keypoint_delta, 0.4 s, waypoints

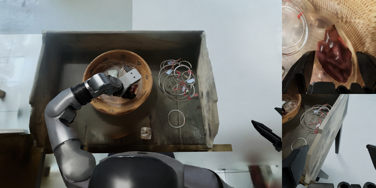R 350 436 79, -38 56 74, 91 6 42, 81. L -47 645 232, 36 91 21, 53 -2 -85, 57. Camera 665, 0 95 32, 100 0 0

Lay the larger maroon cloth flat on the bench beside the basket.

R500500500 L500501500486502517507501484
